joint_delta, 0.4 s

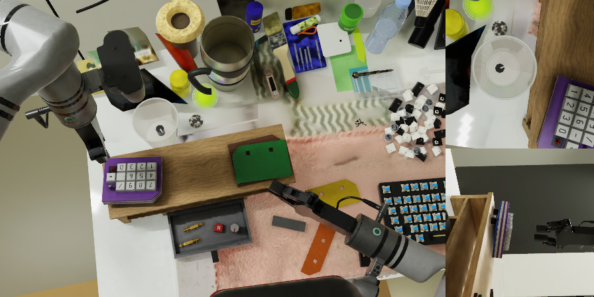R joints -4 85 -151 -83 -163 51 97, 267 -75 190, 59 81 0, 0 0 100, 17. L joints -71 -78 121 56 97 102 -137, 377 207 202, -10 0 -99, -97 -20 10, 28. Camera 126 36 989, 27 -4 -96, -14 -99 0

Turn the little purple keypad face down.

R500500500500500500500501 L525505484475507540727501
